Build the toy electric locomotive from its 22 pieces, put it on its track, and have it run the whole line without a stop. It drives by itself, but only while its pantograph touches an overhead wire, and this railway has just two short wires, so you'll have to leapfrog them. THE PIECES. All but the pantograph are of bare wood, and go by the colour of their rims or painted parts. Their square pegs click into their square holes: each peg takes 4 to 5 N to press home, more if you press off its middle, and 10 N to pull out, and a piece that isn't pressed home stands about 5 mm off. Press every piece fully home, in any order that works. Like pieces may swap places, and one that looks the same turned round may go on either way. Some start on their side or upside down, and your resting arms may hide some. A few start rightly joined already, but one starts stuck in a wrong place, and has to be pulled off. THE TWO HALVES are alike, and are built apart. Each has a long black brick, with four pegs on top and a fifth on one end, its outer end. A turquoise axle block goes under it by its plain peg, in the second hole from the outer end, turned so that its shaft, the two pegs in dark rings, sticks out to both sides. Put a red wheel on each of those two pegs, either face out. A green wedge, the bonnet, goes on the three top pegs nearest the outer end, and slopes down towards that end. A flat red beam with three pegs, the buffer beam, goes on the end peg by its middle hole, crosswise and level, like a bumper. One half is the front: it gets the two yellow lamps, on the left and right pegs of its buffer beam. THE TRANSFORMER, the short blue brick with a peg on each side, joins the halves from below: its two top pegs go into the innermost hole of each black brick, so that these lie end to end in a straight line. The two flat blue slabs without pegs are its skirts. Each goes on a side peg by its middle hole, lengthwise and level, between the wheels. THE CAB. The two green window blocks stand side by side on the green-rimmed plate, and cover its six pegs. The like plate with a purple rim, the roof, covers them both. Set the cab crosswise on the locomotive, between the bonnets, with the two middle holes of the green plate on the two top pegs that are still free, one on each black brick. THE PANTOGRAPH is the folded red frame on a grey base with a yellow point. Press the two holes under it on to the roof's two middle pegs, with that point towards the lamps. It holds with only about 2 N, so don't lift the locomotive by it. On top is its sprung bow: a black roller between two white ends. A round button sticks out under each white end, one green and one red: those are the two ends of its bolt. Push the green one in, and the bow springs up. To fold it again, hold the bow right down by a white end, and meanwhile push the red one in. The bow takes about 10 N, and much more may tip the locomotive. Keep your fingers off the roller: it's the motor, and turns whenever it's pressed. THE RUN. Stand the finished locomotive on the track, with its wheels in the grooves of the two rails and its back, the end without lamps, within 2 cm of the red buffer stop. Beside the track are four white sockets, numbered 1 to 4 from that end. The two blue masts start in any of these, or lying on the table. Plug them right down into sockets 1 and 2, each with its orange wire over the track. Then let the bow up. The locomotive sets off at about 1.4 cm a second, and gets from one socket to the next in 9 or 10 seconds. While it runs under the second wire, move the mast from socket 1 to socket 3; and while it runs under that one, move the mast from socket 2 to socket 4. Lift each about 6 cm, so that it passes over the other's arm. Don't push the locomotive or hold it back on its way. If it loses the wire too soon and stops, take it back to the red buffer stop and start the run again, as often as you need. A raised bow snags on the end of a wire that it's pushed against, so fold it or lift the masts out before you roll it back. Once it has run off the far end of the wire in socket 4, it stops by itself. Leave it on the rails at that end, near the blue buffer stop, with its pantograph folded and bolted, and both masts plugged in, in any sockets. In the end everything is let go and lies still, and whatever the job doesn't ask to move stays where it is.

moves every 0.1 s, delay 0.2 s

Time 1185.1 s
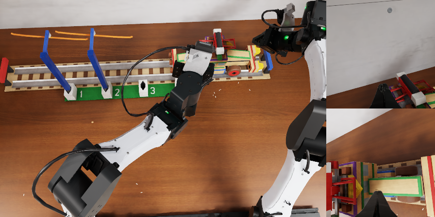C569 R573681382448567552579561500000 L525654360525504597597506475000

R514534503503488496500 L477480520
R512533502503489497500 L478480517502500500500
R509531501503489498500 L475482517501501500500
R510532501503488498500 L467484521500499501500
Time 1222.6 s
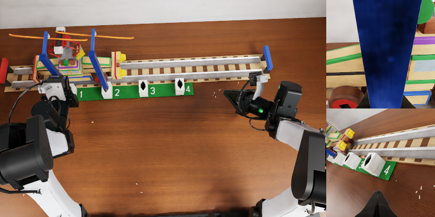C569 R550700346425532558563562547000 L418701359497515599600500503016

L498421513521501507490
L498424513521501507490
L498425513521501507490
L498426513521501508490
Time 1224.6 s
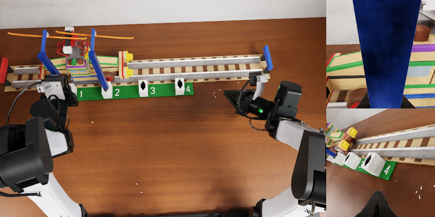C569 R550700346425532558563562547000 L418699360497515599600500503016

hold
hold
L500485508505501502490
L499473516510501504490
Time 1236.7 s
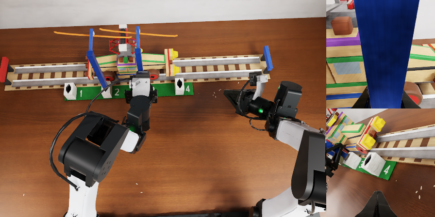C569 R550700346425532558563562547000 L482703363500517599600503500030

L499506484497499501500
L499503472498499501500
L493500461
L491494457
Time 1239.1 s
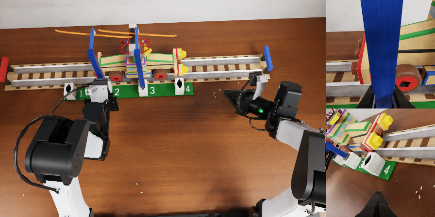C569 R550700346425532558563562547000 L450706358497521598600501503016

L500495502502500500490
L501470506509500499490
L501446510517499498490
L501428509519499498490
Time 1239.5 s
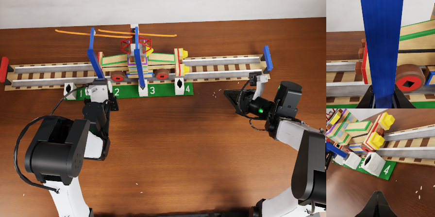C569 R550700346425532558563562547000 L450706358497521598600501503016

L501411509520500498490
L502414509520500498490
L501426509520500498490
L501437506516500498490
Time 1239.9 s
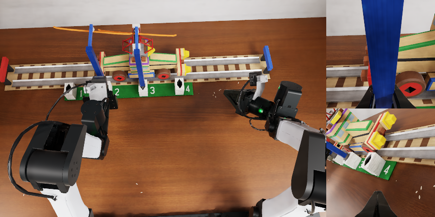C569 R550700346425532558563562547000 L450700358497520598600501503016

L501434503513500499490
L501435503512500499490
L501448504508500499490
L512469496503500499490
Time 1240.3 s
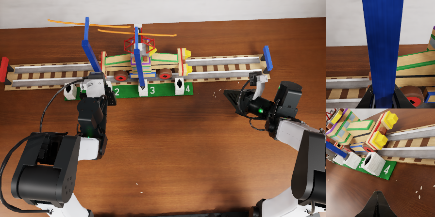C569 R550700346425532558563562547000 L450691357497516599600500503016

L523477488502499499490
L522473489505499499490
L529472489506499498490
L532473490505498497490
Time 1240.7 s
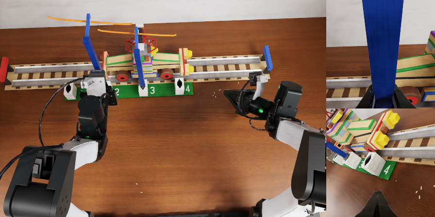C569 R550700346425532558563562547000 L453688355497520598600502503016

L534473489505497497490
L538472493507497497490
L537471498508495496490
L538472502507495496490
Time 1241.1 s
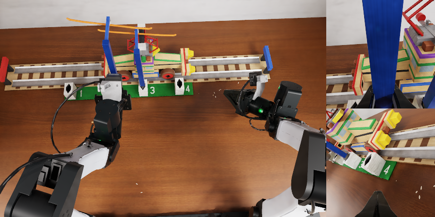C569 R550700346425532558563562547000 L465687351499522598600503500016

L540472505507494495490
L541475506507495495490
L538479504506495495490
L538481507506495495490
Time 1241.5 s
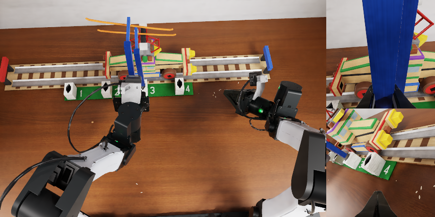C569 R550700346425532558563562547000 L479684349499519598600504500016

L540480510506494495490
L540480512505495495490
L540481513505495495490
L540481515506496494490
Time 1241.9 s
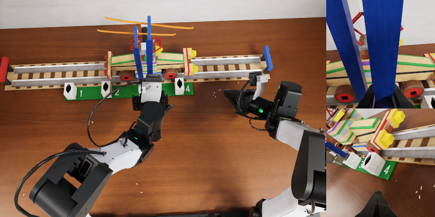C569 R550700346425532558563562547000 L493684351498518598600504501016

L539483515506496494490
L536485517507496493490
L532486518507497493490
L526485517507497492490
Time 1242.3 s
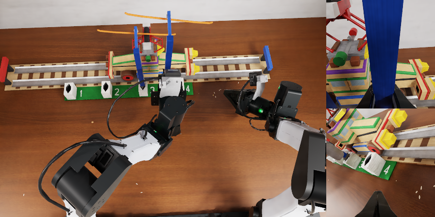C569 R550700346425532558563562547000 L505684355498516599600503502016

L521485515506497493490
L520483513506498493490
L516482509506498493490
L513482505506499493490
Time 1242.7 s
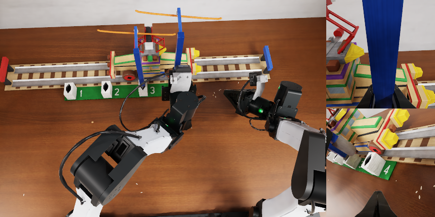C569 R550700346425532558563562547000 L512686360497514599600502503016

L512482504505499494490
L510485502504499495490
L509488501503500496490
L508491500502500496490
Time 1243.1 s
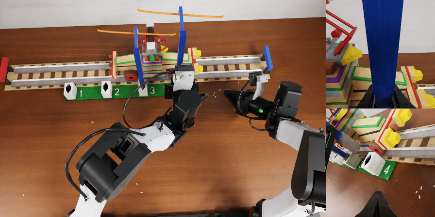C569 R550700346425532558563562547000 L513687362496513599600500504016

L508493499502500497490
L507496498501501497490
L507495498
L507493498502501497490
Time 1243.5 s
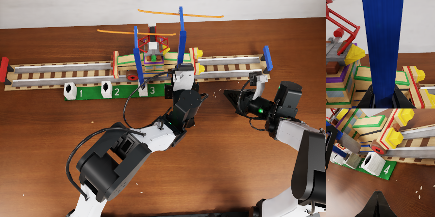C569 R550700346425532558563562547000 L513687362496513599600500504016

L507492498502501497490
L507492498502501497490
L507492498502501497490
L507492498502501497490
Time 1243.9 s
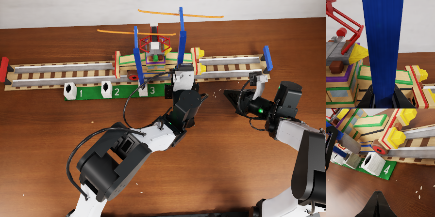C569 R550700346425532558563562547000 L513687362496513599600500504016

L507492498502501497490
L507492498502501497490
L507493498501501497490
L505493499
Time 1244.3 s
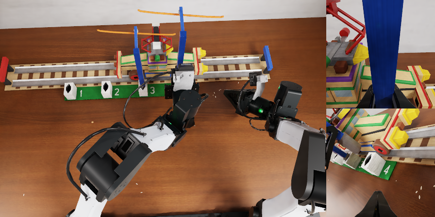C569 R550700346425532558563562547000 L514687362497513599600500503016

L503493500
L501493501
L501493501
L501493501
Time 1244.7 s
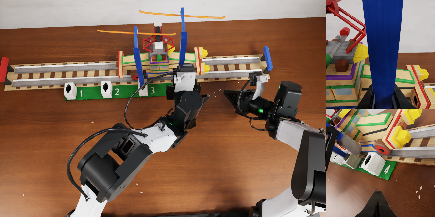C569 R550700346425532558563562547000 L515687361498513599600499503016

L501493501
L501493501
L502493501
L501492501
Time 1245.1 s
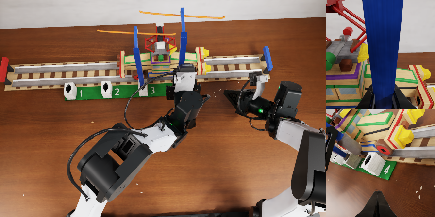C569 R550700346425532558563562547000 L515687361498513599600499503016

L501492501
L501492501
L501492501
L502492501
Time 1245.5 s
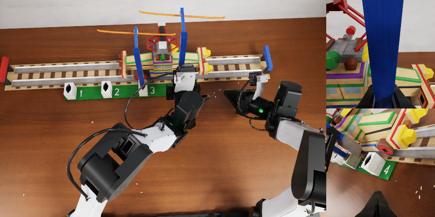C569 R550700346425532558563562547000 L515687361498514599600499503016

L501492501
L501492501
L501492501
L501492501
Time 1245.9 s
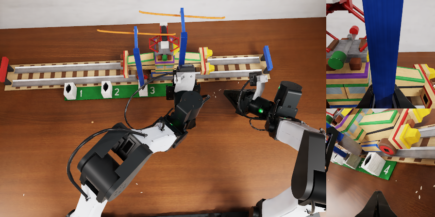C569 R550700346425532558563562547000 L515687361498514599600499503016

L501492501
L501492501
L501492501
L501493501
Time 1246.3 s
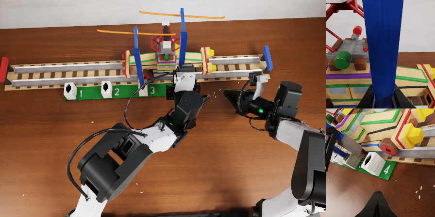C569 R550700346425532558563562547000 L515687361498514599600499503016

L502503498500499501490
L504512496499499502490
L503518496498499503490
L501524498497499504490
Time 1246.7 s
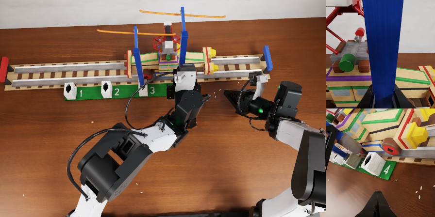C569 R550700346425532558563562547000 L515687361498513599600498502016

L498529500496498505490
L497533501495498506490
L497533501495498506490
L496531500496498505490
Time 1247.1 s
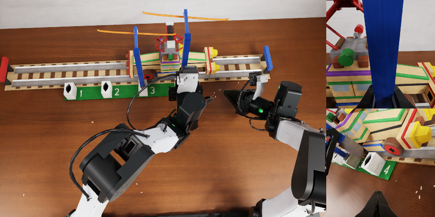C569 R550700346425532558563562547000 L517688360499514599600499502016

L491537497493498506490
L486545493489499507490
L484556490488500508490
L484564486489501508490
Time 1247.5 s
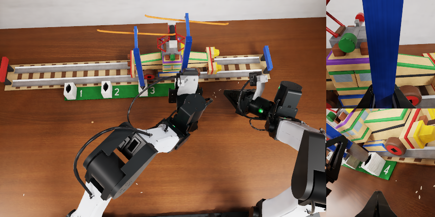C569 R550700346425532558563562547000 L517693360498517598600502502016

L484566485489501509490
L484574487487501511490
L484573487486500512490
L484573487486501512490
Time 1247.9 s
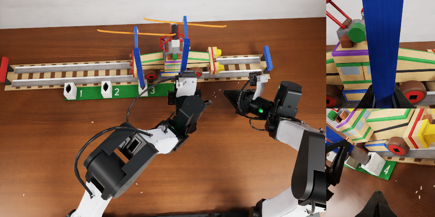C569 R550700346425532558563562547000 L516694359498517599600500502016

L485573487485501513490
L485573487485501513490
L485573487485501513490
L485573487485501513490
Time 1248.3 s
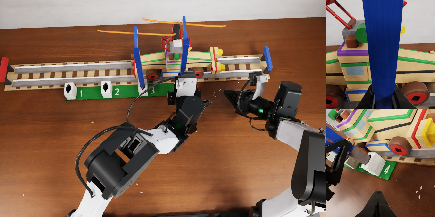C569 R550700346425532558563562547000 L516694359498516599600499502016

L485573487485501513490
L485573487485501513490
L485573487485501513490
L485572487485501513490
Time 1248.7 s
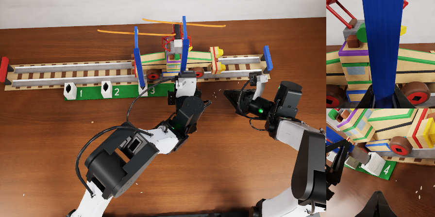C569 R550700346425532558563562547000 L516694359498516599600499502016

L485572487485501513490
L485572487485501513490
L485572487485501513490
L500500500500500500490
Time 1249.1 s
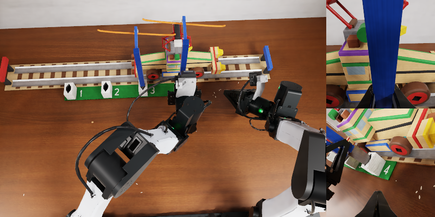C569 R550700346425532558563562547000 L516694359498516599600499502016

hold
L500503500
L500503500
L499503500
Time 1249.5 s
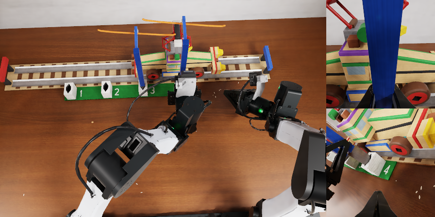C569 R550700346425532558563562547000 L516694359498516599600499502016

L500503500
L499503500
L500503500
L500503500
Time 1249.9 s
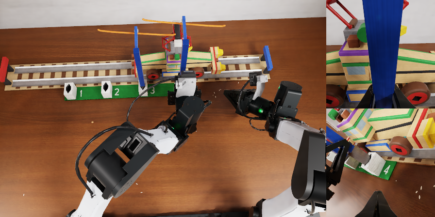C569 R550700346425532558563562547000 L516694359498516599600499502016

L500503500
L498505500
L497506499
L498493501
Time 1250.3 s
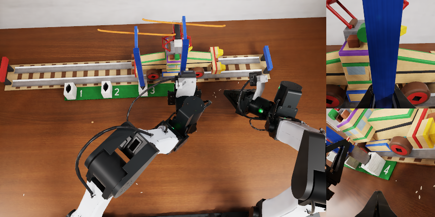C569 R550700346425532558563562547000 L516694359498516599600499502016

L500480502501500499490
L500476502
L499472502503499498490
L498476504503499497490
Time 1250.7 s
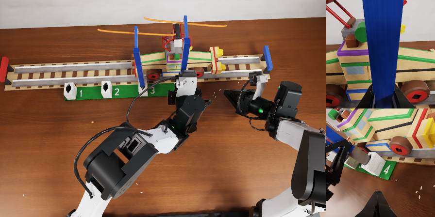C569 R550700346425532558563562547000 L517694359499518598600501501016

L498480505504498496490
L498482507504498495490
L497485507504498495490
L497485508504498495490
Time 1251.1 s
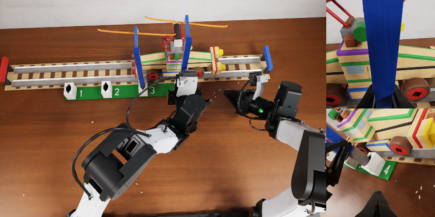C569 R550700346425532558563562547000 L517694359499520598600502501016

L496486508504498496490
L496487506504498497490
L496488503503498498490
L496487503503498498490
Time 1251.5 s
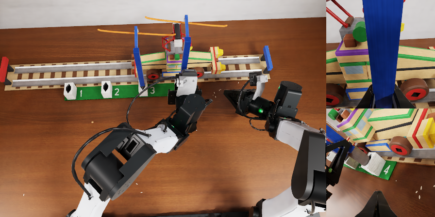C569 R550700346425532558563562547000 L517694359500520598600501500016

L496486503503498498490
L496486503504498498490
L496486503504498498490
L496486503503498498490
L496487503503498498490
L496486503503498498490
L496486503504498498490
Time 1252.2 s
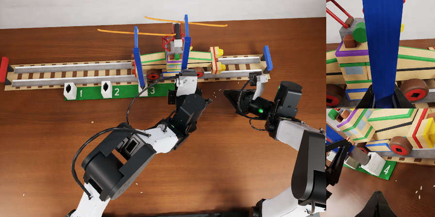C569 R550700346425532558563562547000 L517694359500520598600501500016

L496486503504498498490
L496486503503498498490
L496487503503498498490
L496486503503498498490
L496486503504498498490
L496486503504498498490
L496486503503498498490
L496487503503498498490
L496486503503498498490
L496486503504498498490
L496486503504498498490
L492486505504497498490
L489486507503496498490
L489486507503496498490
L490485506504496498490
